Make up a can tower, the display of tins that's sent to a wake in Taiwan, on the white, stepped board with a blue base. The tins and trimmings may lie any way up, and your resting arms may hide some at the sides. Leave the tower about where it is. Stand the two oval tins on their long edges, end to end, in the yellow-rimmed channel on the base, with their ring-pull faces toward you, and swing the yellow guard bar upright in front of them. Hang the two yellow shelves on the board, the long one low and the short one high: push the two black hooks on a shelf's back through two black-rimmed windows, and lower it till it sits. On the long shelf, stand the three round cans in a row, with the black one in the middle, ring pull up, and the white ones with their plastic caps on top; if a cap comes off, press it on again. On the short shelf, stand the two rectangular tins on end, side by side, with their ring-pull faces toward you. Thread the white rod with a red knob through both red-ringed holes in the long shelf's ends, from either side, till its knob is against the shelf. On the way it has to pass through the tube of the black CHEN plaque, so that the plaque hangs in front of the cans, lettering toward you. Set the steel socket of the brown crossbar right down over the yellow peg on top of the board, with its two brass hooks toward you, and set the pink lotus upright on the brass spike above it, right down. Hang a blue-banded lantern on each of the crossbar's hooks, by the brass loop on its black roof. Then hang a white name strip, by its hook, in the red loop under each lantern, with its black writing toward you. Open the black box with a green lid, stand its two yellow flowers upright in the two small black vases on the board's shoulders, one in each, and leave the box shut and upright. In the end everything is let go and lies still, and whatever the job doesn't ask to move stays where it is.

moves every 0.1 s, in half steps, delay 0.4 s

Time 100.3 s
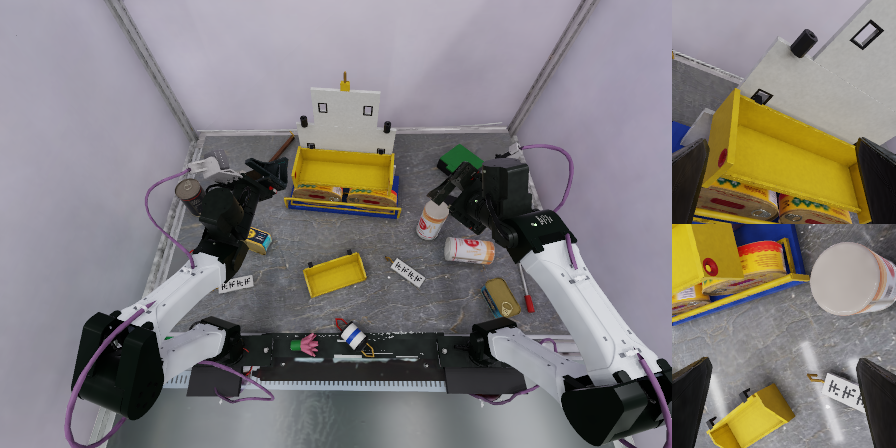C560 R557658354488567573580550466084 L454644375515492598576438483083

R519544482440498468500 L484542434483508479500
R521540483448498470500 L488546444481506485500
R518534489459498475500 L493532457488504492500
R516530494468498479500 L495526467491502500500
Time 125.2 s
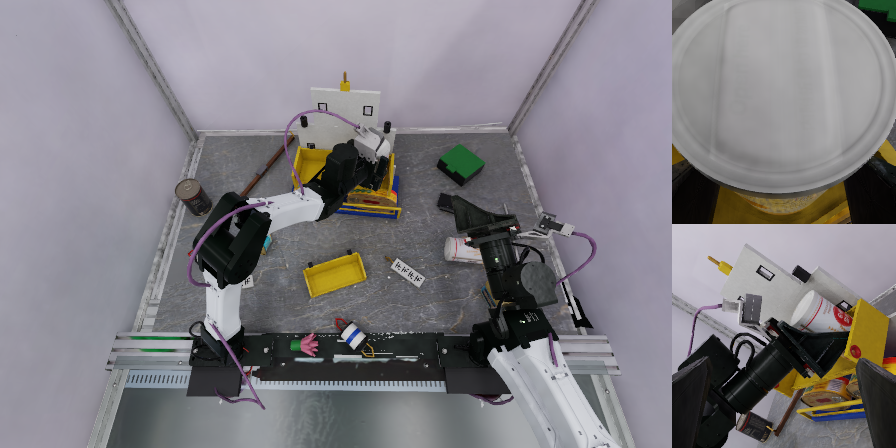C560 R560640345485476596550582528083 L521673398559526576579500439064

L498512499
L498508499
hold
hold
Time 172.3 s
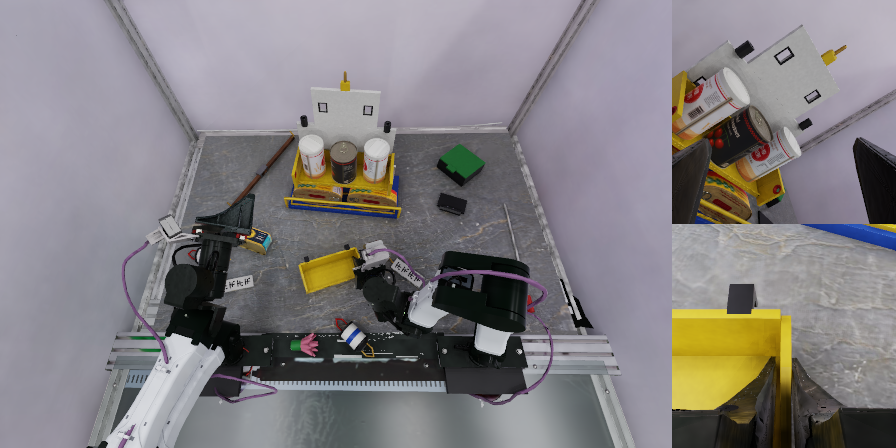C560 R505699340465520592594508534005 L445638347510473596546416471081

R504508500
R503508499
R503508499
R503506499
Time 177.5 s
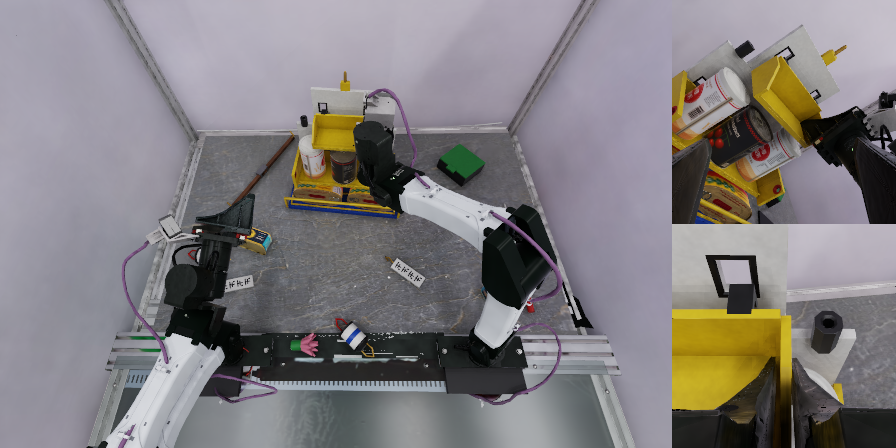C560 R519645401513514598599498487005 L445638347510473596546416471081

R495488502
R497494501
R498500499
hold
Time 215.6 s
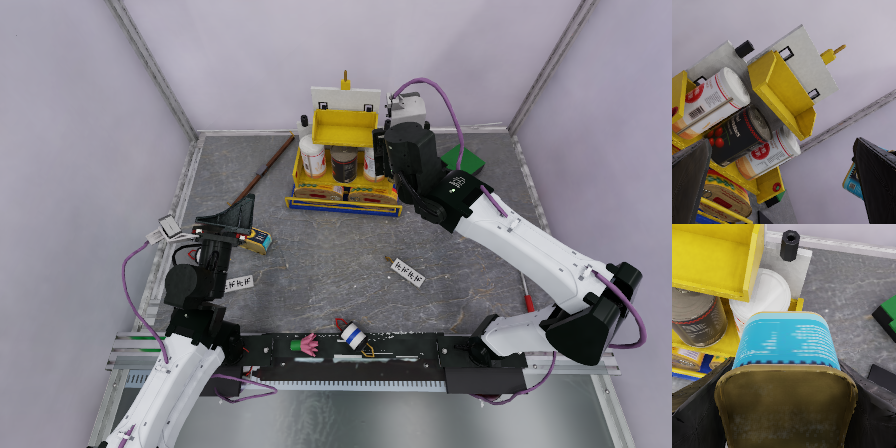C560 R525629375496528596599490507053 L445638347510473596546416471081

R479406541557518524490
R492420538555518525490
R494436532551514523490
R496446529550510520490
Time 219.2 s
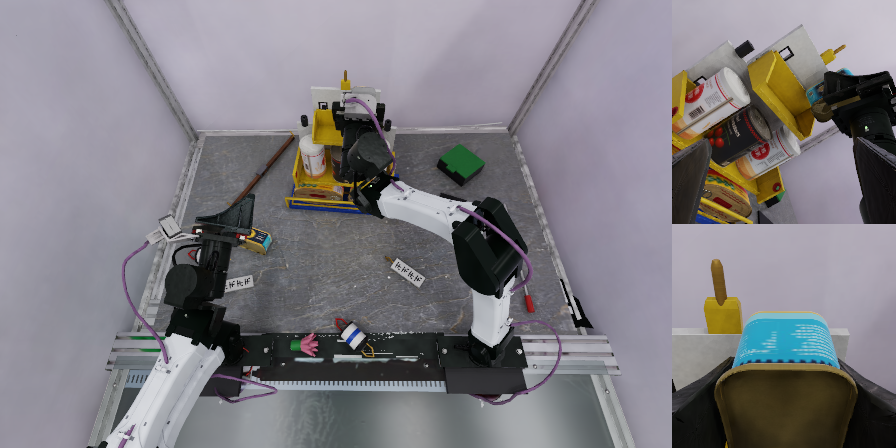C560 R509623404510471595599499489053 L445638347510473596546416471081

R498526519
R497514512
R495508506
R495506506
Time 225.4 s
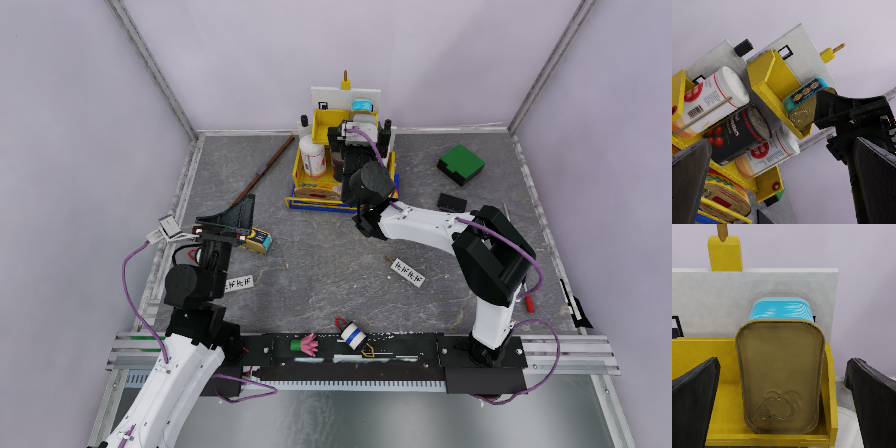C560 R508630393508472596600499491071 L446638346511472595546416470081

R420602385463440490500 L491504472498522499500
R420610381462440487500 L489498471502522501500
R421618379459440484500 L489502475502520501500
R423622378459440484500 L489506482500518500500
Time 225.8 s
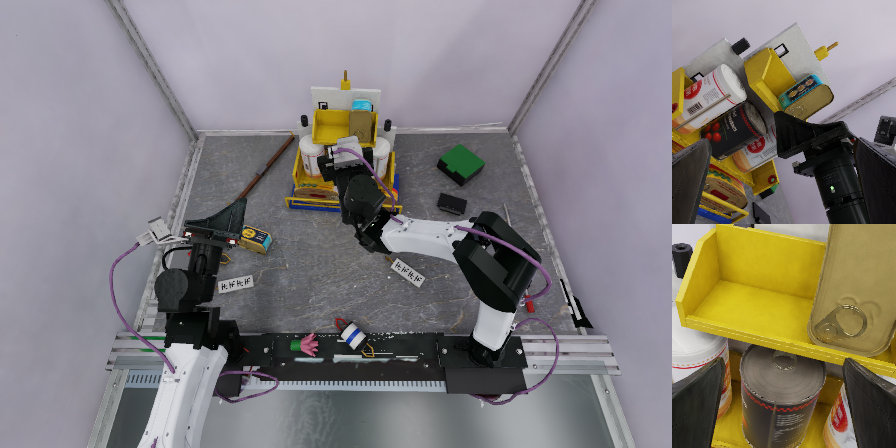C560 R497647386483488598598488515067 L441638344514472595544416469081

R424620382459442484500 L490506484500514500500
R425618385459442484500 L488506488498512499500
R417608397459440484500 L482504492499504502500
R414610404458440481500 L475504497499496502500
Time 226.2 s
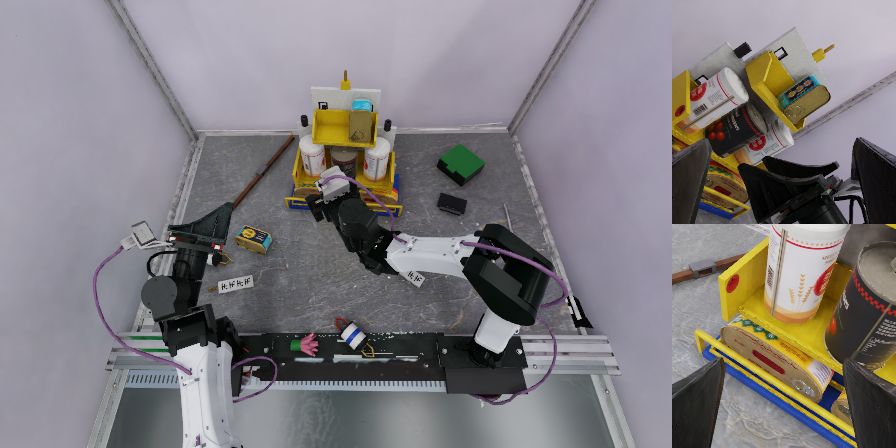C560 R485664369455509589587484546067 L435637341516471594543416467081

R416610427460440477500 L485504500
R417594445464440477500 L493504501
R420570468469446482500 L497506503
R425560486472452483500 L495506502
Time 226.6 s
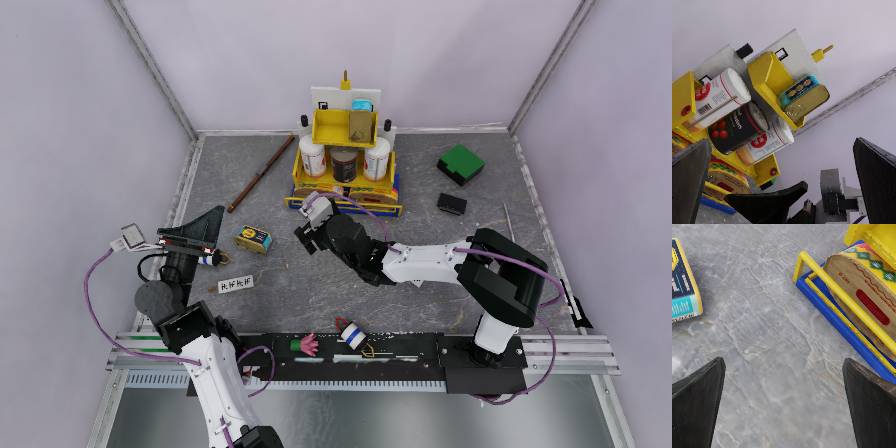C560 R474680353433530568568488572067 L432637340517471594543416466081

R439542510481466489500 L495506502
R449530525488478492500 L494506504
R460516526498492499500 L494508504
R461504524505502504500 L494508504
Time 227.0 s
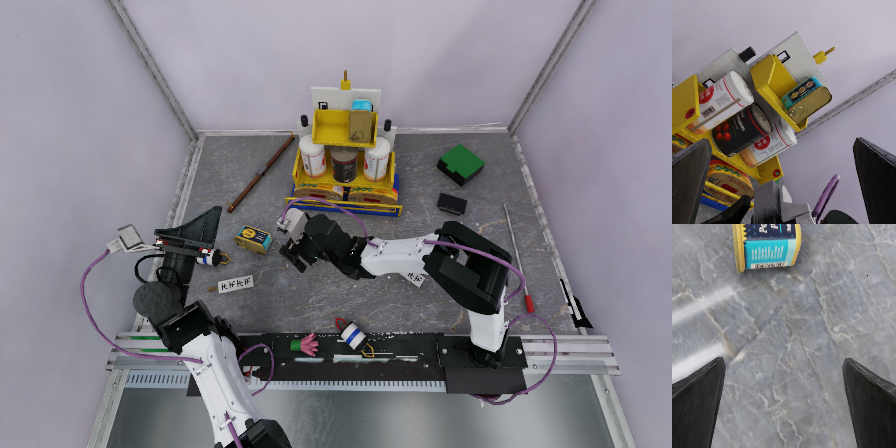C560 R461695345422549539543497590067 L431637340517471594544417466081

R475496517506506505500 L495506502
R482490516508506506500
R486486518508506506500
R486484516508506506500
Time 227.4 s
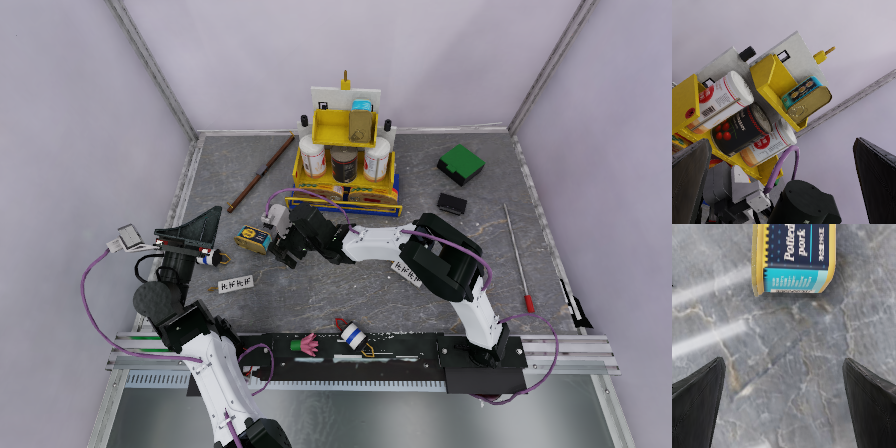C560 R453701348420554527533503594067 L431637340517471594544417467081

R485482515508506506500
R485482515508506506500
R485484513506504505500
R490490508505502504500
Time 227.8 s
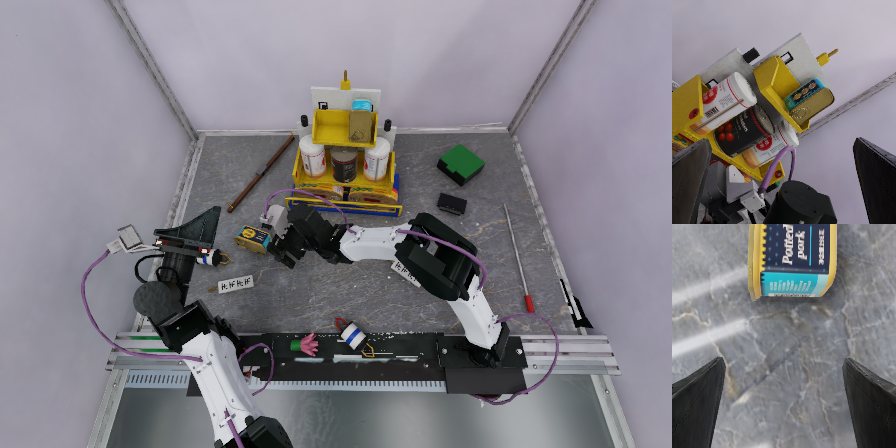C560 R452702348420555526533503594067 L430638340516472594544416467081

R494496504
hold
hold
hold
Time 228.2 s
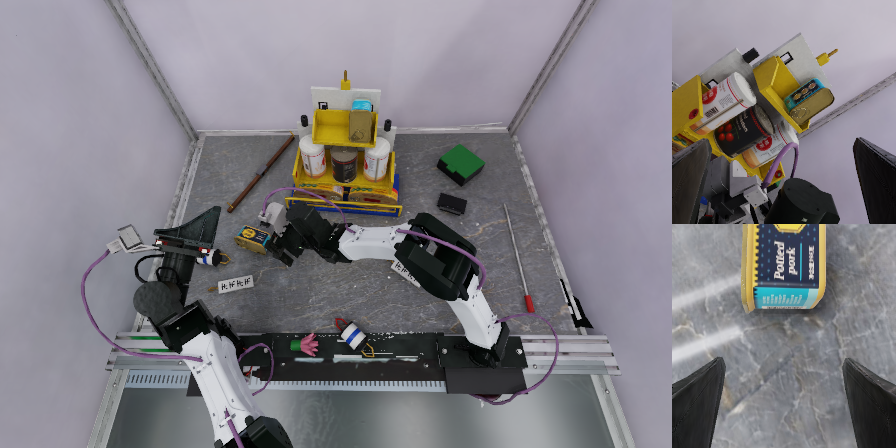C560 R450700350420552529535501594067 L430638340516471594544416467081

hold
hold
R488508503497504501516
R474516508496508500516
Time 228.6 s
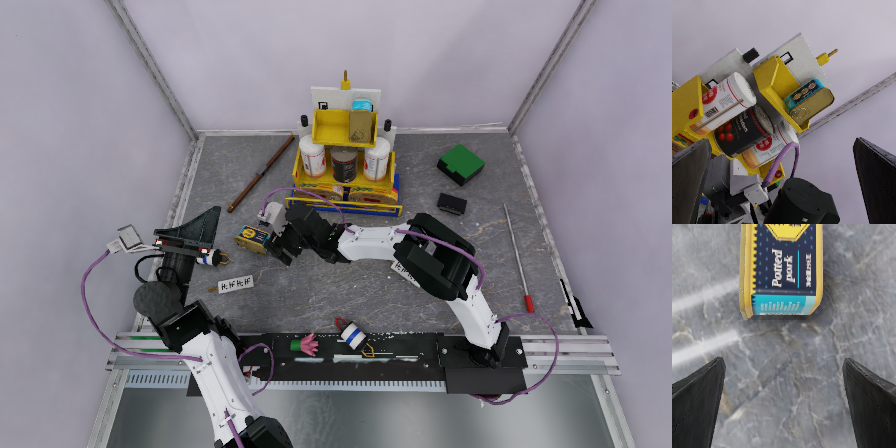C560 R450700350420552530535500594067 L430638340516471594544416467081

R458526512496508500512
R450534513496506500500
R452540514495506498500
R453542516495504496500
R460540517494504495500
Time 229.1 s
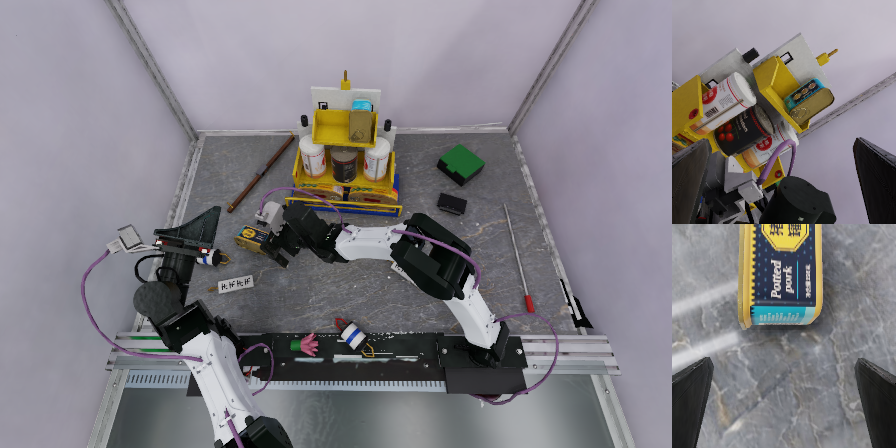C560 R447701351420551531536500593082 L430638340516471594544416467081

R465538515494504495500
R474532508495500496500
R480524504498496495500
R492518499498496495500
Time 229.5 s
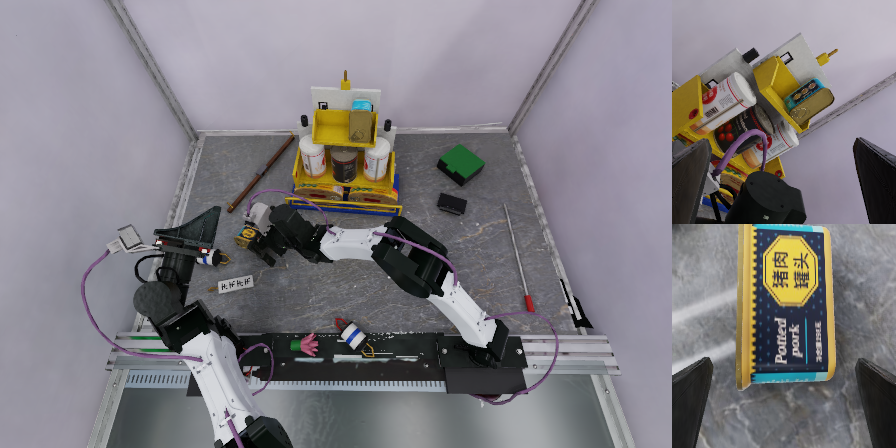C560 R437706354419549532537500593082 L430638340516471594544416467081

R498512495496496494500
R505510494496498494500
R506510492496498494500
R508512493496498494500
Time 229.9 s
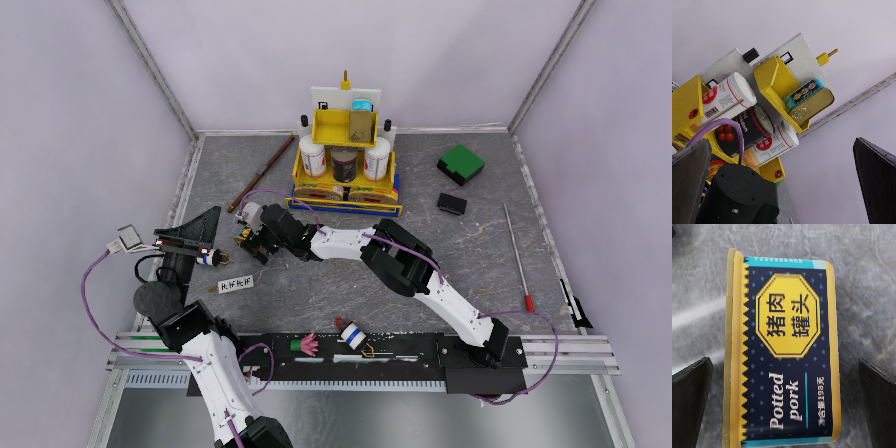C560 R432709357419549532537500593082 L430638340516471594544416467081

R508512493496498494500
R507510494
R504508495
R502504496
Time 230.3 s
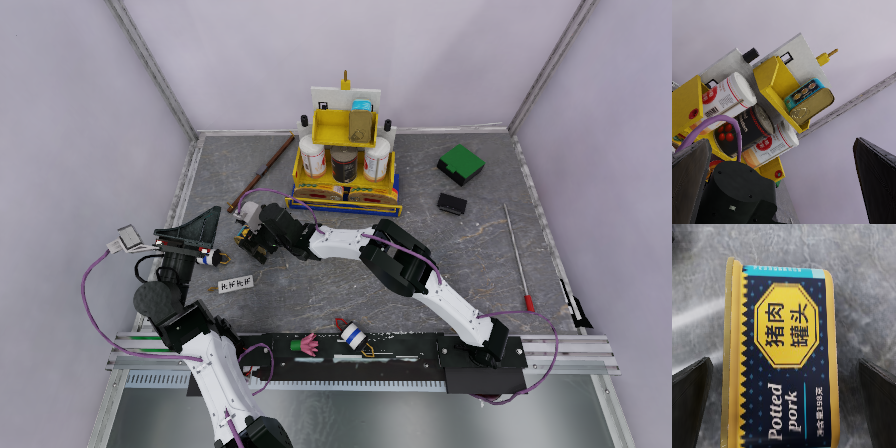C560 R431709357419549532537500593082 L430638340516471594544416467081

R502504496
R502504496
R502504496
R502504496
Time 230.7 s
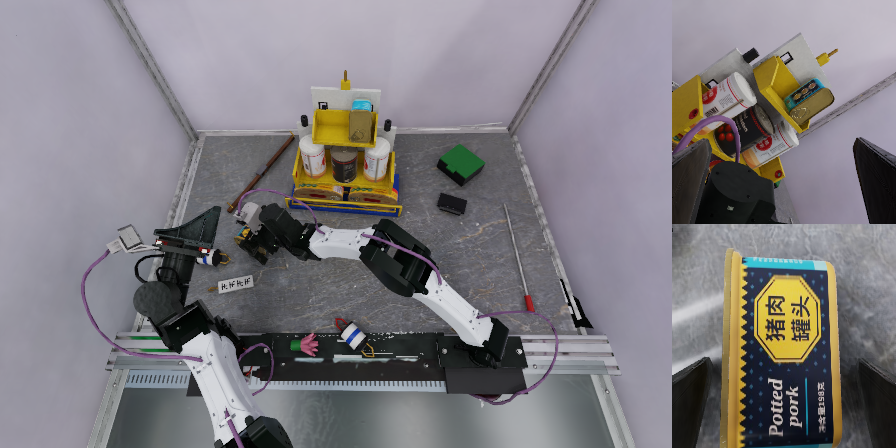C560 R432710357420550532537500593082 L430638340516471594544416467081

R502504496
R502504496
R502504496
R502504496
R503504499
R501504498500500500460
R501504498500500500460
R500484500501500503460
R499466502502500505460
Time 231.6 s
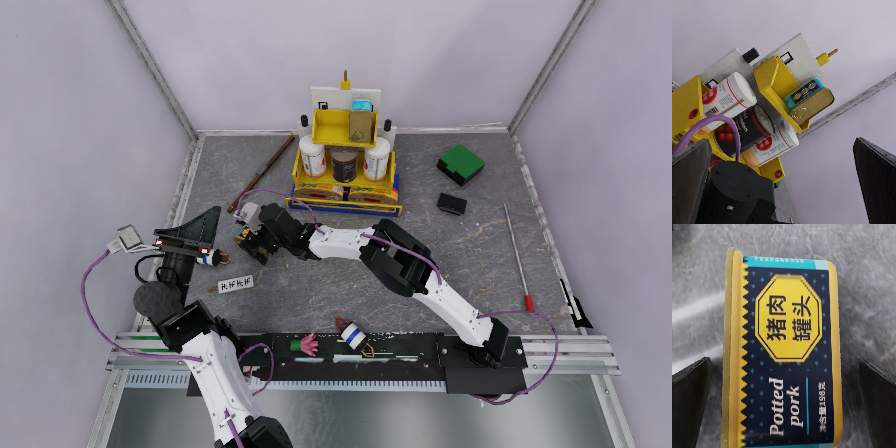C560 R432710357420551532537500593082 L430638340516471594544416467081

R498452504503502508460
R497438503504502511460
R496438505504502511490
R496436505504502511490
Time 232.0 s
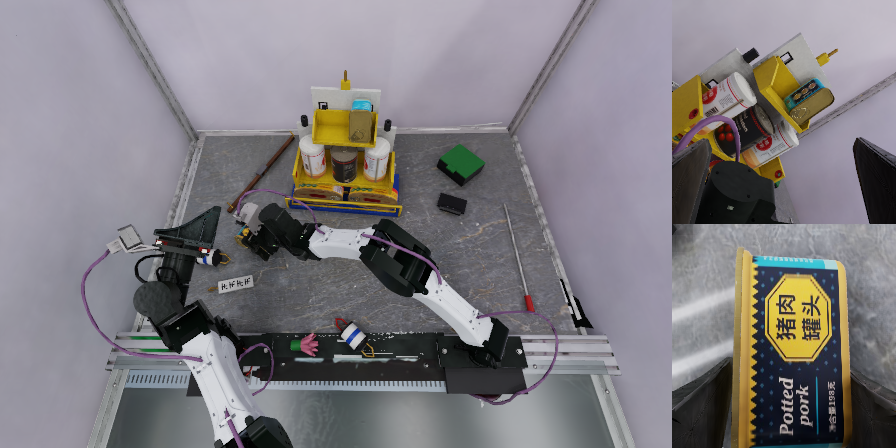C560 R432710357420551531536500593055 L430638340516471594544416467081

R496436505504500511490
R496436505504500511490
R496436505504502511490
R495436506506502511490
R495436506506502511490
R494438508506502511490
R489440510507502514490
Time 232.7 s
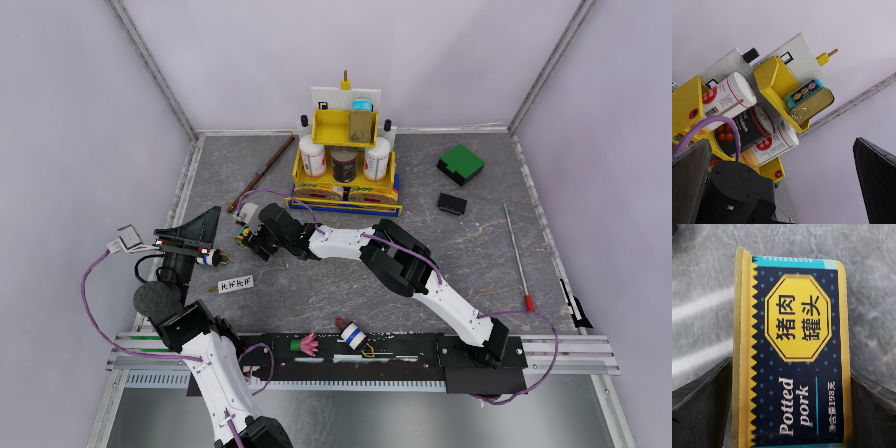C560 R432710356420551530535500594056 L430638340516471594544416467081

R486444511507502514460
R489460510506502511460
R489476510505502509460
R491488509504502506460
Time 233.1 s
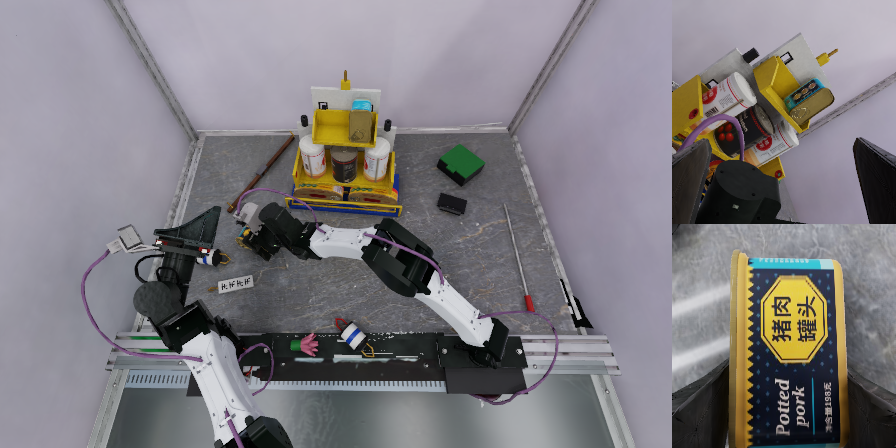C560 R433708356420552530535500594052 L430638340516471594544416467081

R495494506
R495496506
R498500505
R498502504
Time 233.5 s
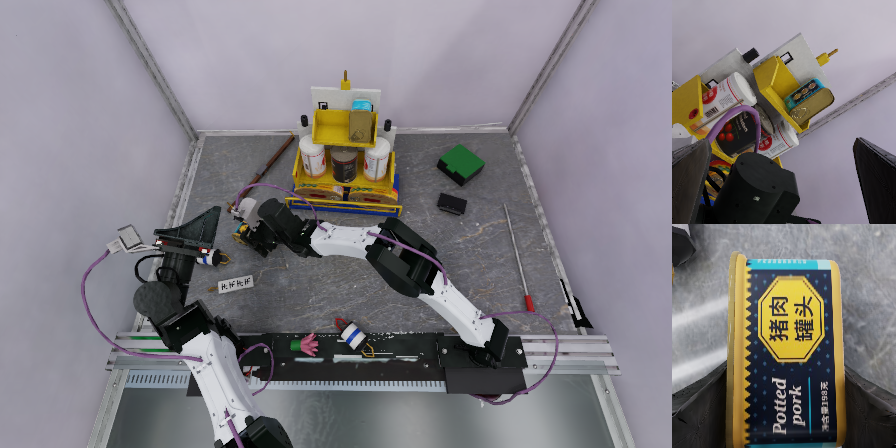C560 R432703356418549531535500594052 L430638340516471594544416467081

hold
hold
hold
R499504502
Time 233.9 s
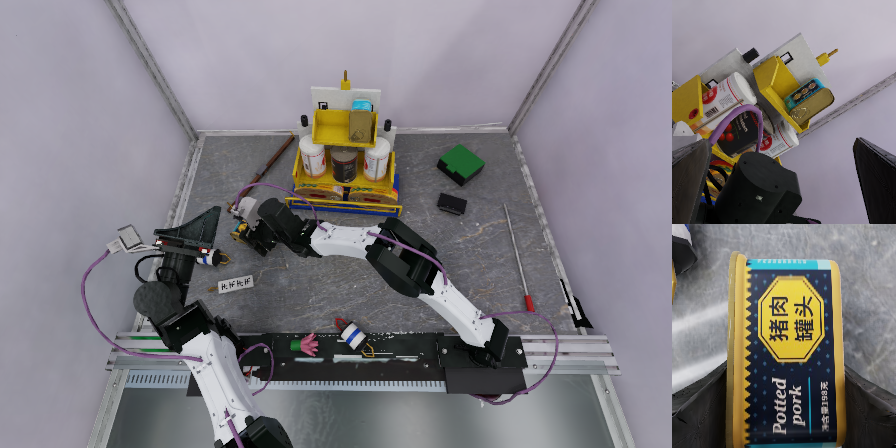C560 R431702357417547531535499594052 L430638340516471594544416467081

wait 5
R509490509500504509490 L515514505491508505500
R520476518502508516490 L529528509482514511500
R540462518501512522490 L544540515474522515500
R559446515501514527490 L556538516469528519500
R576414521502518534490 L562534519470532524500
R583382526505520542490 L563534520468532527500
R592368524507522547490 L572538521467536529500
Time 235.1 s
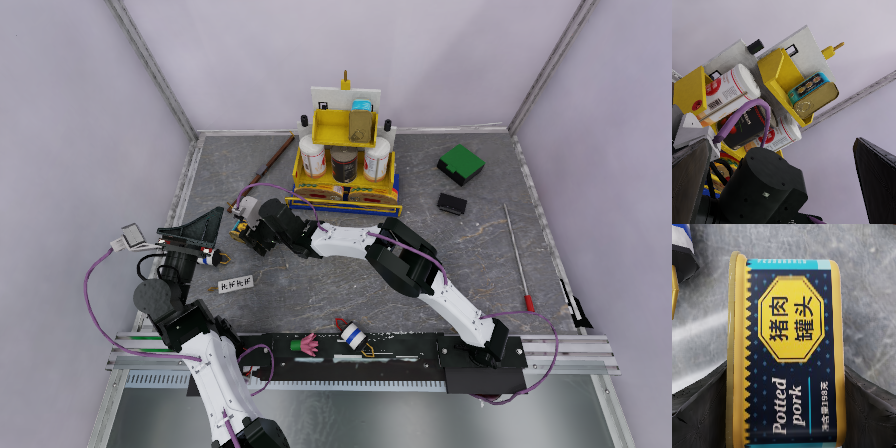C560 R431702356416544532536501593052 L432641341520476595543415470081

R601368519506522549490 L573540522466538531500
R614380514505524548490 L576536521466540531500
R622392511502524545490 L574534520469540530500
R625404510501524542490 L569528518473540525500
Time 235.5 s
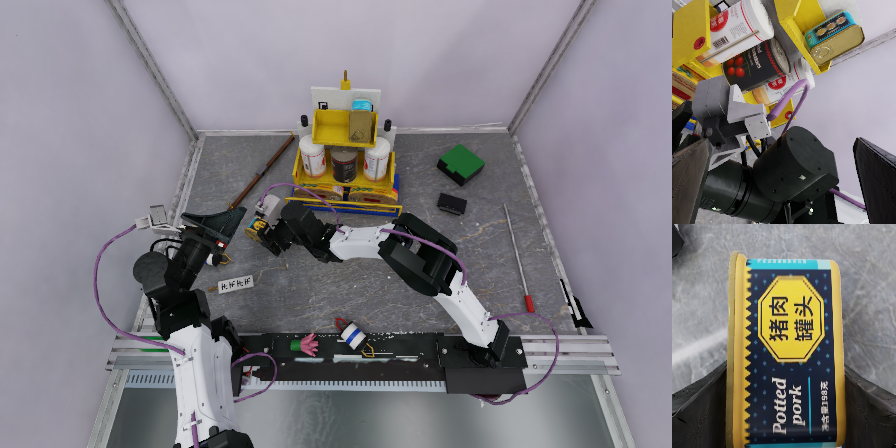C560 R443697357415537538543507590052 L442648344539496592543412478081

R623410509500524539490 L563522515479538523500
R610420508501522536490 L553514513483532519500
R601434504499518530490 L551504510488530517500
R577454500499512522490 L541490507495524511500
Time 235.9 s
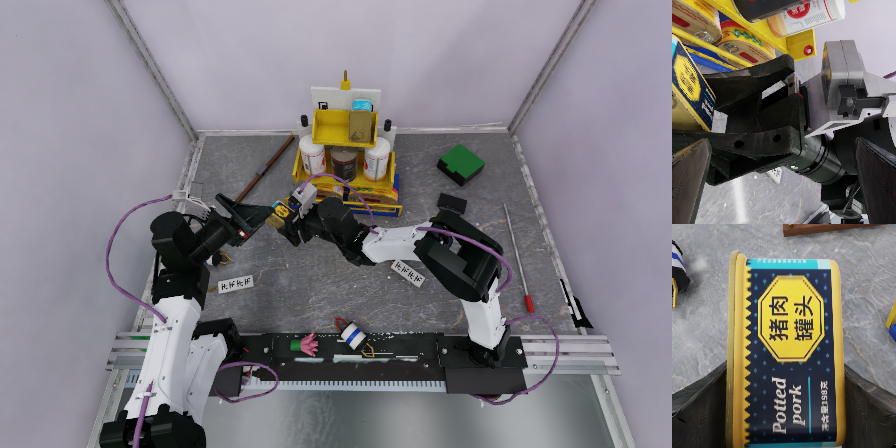C560 R460682359415520548551515585052 L455655348558520579548413487081

R560472494499508513490 L534482511499520506500
R536490492498504505490 L521480507505514504500
R524504491 L514476502507510503500
R516514494 L507474499510508502500
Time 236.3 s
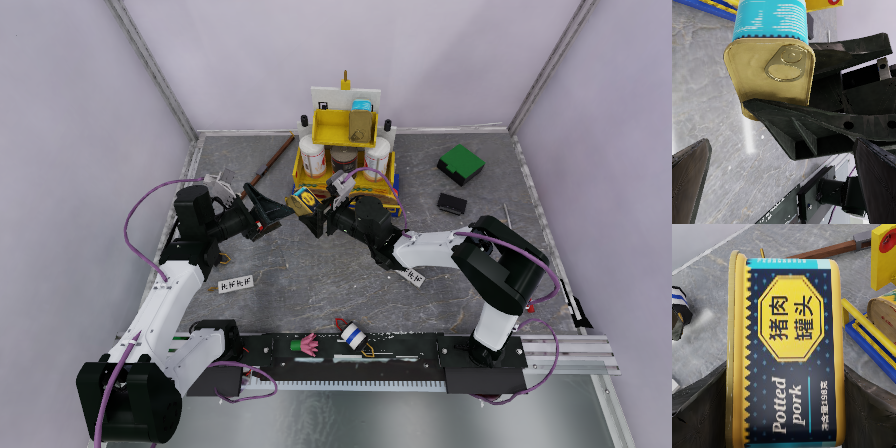C560 R475670360418507557557524579052 L464662350568536563552415493081

R516520494 L507470499513506501500
R516520494 L507470499513506501500
R516520494 L507470499513506501500
R514516498 L507472499511506500500
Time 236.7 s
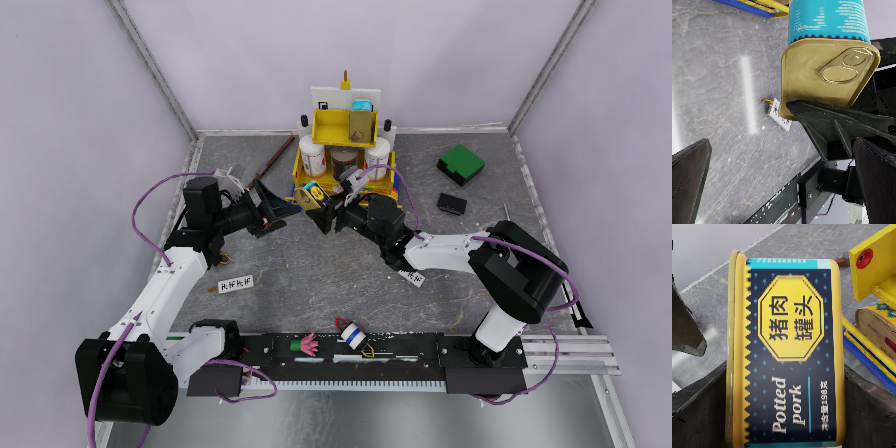C560 R479665360419502559557527578052 L466663351570540559553415494081

R509504500 L505476498509504500500
R504494500 L503486497504504500500
R501492498 L502496496
R499494497
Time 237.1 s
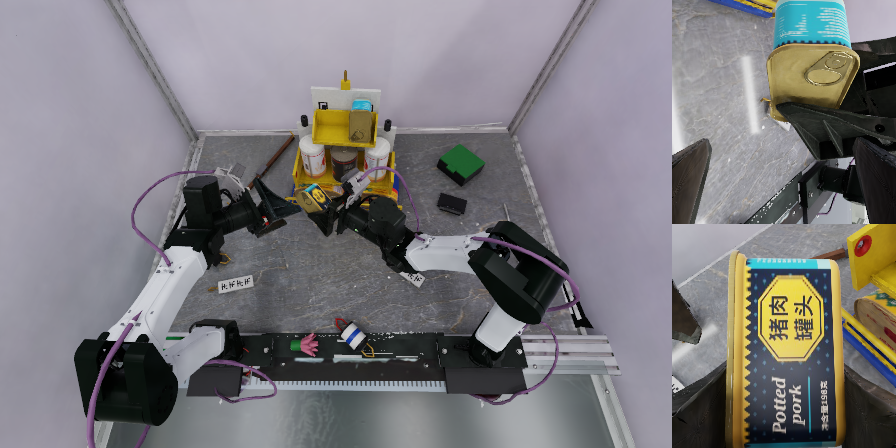C560 R481668359419505559558527577052 L466662352571539559553416492081

hold
hold
R498504499
hold
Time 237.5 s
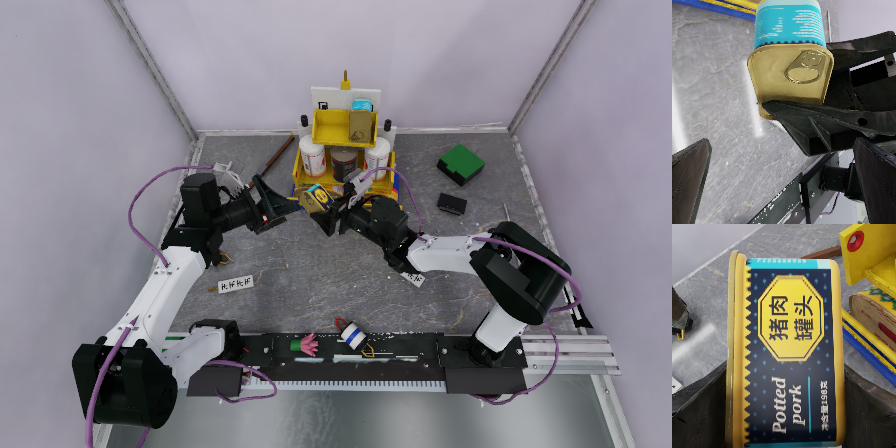C560 R482667360420504559558527577052 L467659351572537559553416488081

hold
hold
hold
R498504499
R498504499
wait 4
L514492522503494497500
L528486541507488494500
L544488553505488494500
L554490560507488494500
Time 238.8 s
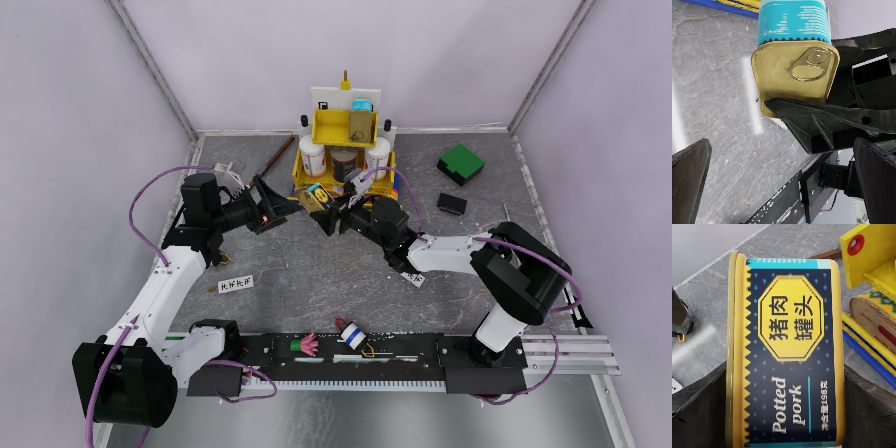C560 R482667360420504559558527577052 L467659351572538558553416488081

L549492557506490496500
L543494555509490495500
L532502541507494499500
L526512529504498502500
L517504521
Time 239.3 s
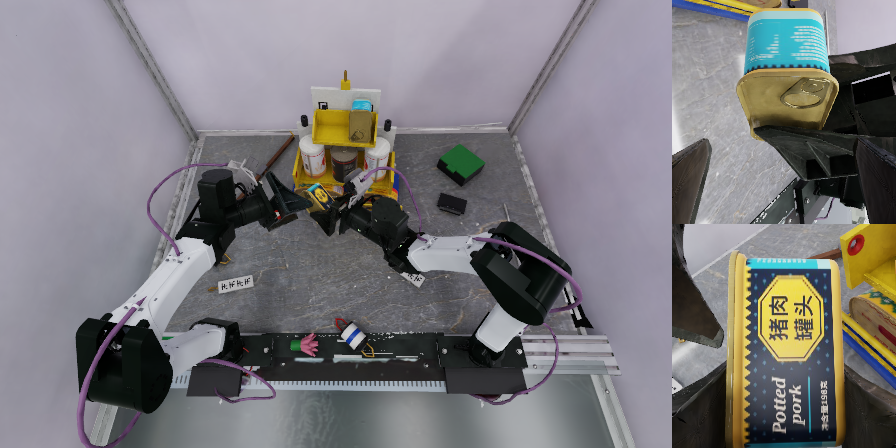C560 R482667360420504559558527577052 L475662355573538557552415490081

L510494518506496501500
L502484514509494500500
L502480516509494500500
L501480513510494498500
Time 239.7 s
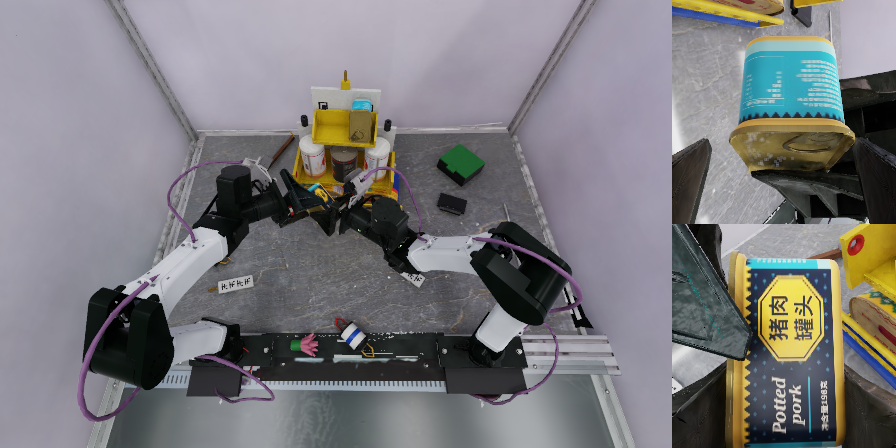C560 R482667360420504559558527577052 L480666359573540555553416491081

L501480513510494498500
L501484512507496499500
L501488507505496498500
L501490503
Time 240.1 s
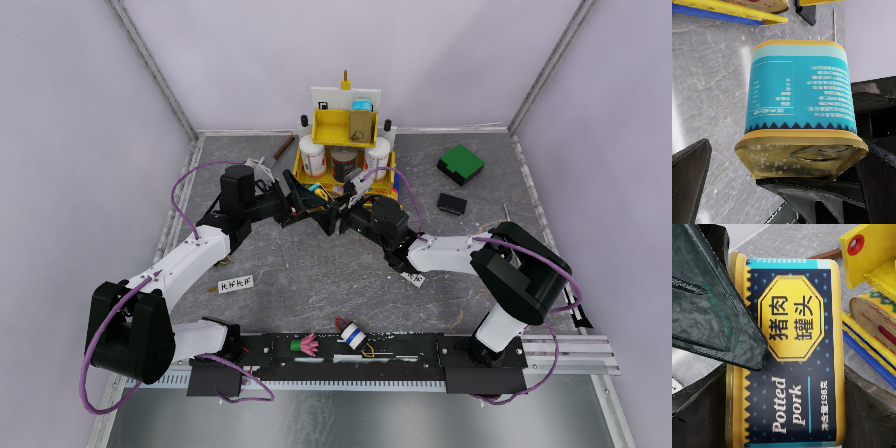C560 R482667360420504559558527577052 L481666359573541555554416492081

L500492500
L499496497
hold
hold
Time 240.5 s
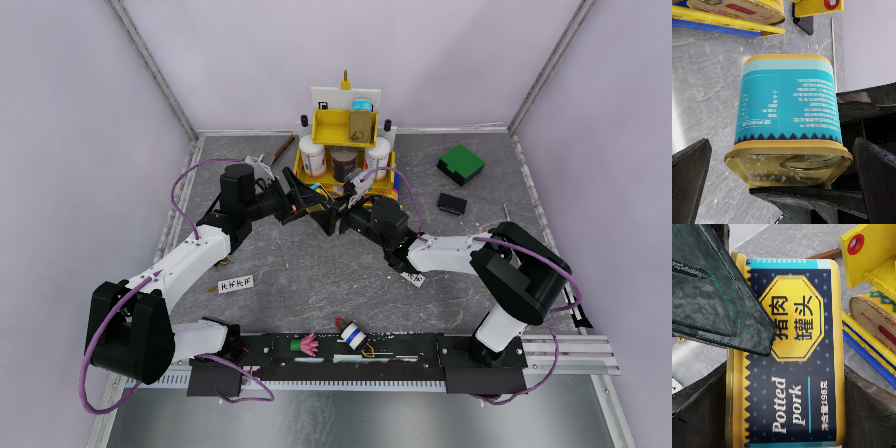C560 R482667360420504559558527577052 L481665361572539558554416490081

L499504497
L499506497
L499506497
L499506497
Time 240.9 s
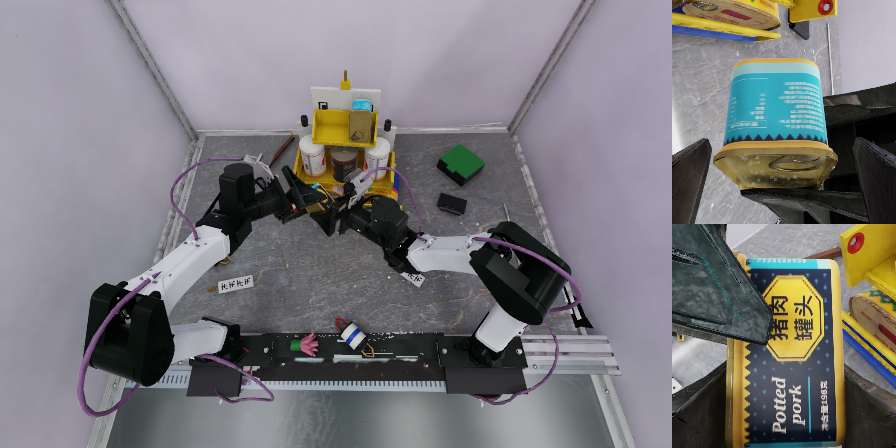C560 R482667360420504559558527577052 L481664361572538559553416489081

L499506497
L499506497
L499506497497502501460
L499504497497502501460
L499504497497502501460
L502502496498502499460
L503502497498502499460
L503502497498502499460
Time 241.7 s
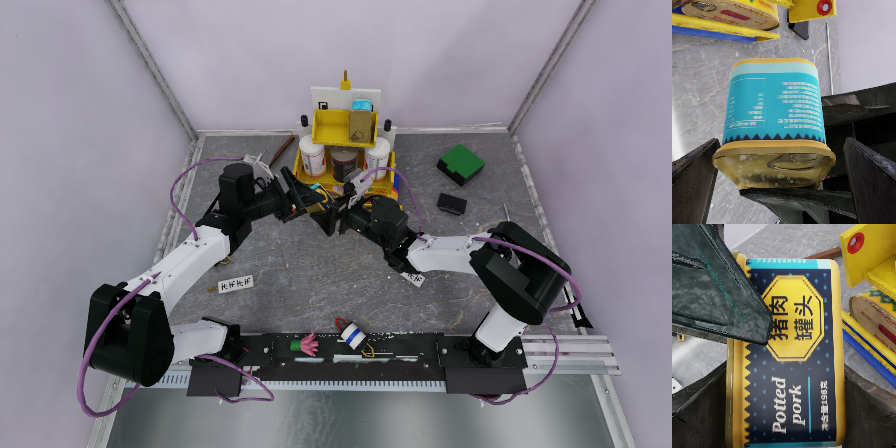C560 R482667360420504559558527577052 L481664361571538559553416489061

L502502496
L502502496
L502502496
L502502496
